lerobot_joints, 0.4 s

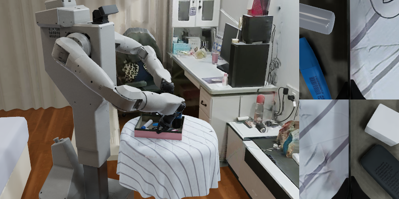R joints -65 -20 98 80 -6 40 92, 430 26 49, -54 -11 -84, -18 98 -1, 3. L joints 40 65 -72 -113 -29 -32 75, 376 256 49, -18 -4 -98, -17 98 -1, 3. Camera 964 -1594 876, -32 88 -34, 94 34 0
{"right_j1.pos": -65.3, "right_j2.pos": -20.3, "right_j3.pos": 97.9, "right_j4.pos": 80.1, "right_j5.pos": -5.7, "right_j6.pos": 39.9, "right_j7.pos": 91.5, "right_grip.pos": 3, "left_j1.pos": 39.6, "left_j2.pos": 64.8, "left_j3.pos": -72.4, "left_j4.pos": -113.1, "left_j5.pos": -29.4, "left_j6.pos": -31.7, "left_j7.pos": 75.1, "left_grip.pos": 3}

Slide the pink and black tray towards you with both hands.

{"right_j1.pos": -65.3, "right_j2.pos": -20.4, "right_j3.pos": 97.7, "right_j4.pos": 79.1, "right_j5.pos": -5.7, "right_j6.pos": 40.6, "right_j7.pos": 91.2, "right_grip.pos": 0, "left_j1.pos": 40.1, "left_j2.pos": 63.8, "left_j3.pos": -72.3, "left_j4.pos": -112.1, "left_j5.pos": -29.3, "left_j6.pos": -32.4, "left_j7.pos": 75.6, "left_grip.pos": 1}
